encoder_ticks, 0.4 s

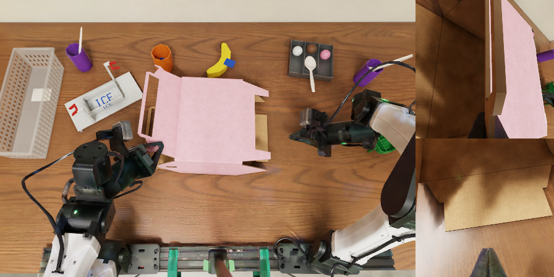R joints -16 108 62 -55 -52 -101, 310 -209 78, 12 78 -61, 98 -18 -4, 0. L joints -6 45 21 -9 30 -39, 259 146 159, 68 -56 -47, -3 -67 74, 3. Camera 61 33 788, 33 -1 -94, 0 -100 1
1861,3275,2758,1428,1458,899,0,1982,2564,2292,1951,2392,1599,3

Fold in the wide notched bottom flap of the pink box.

1858,3242,2750,1421,1406,908,0,1983,2563,2293,1940,2400,1607,0
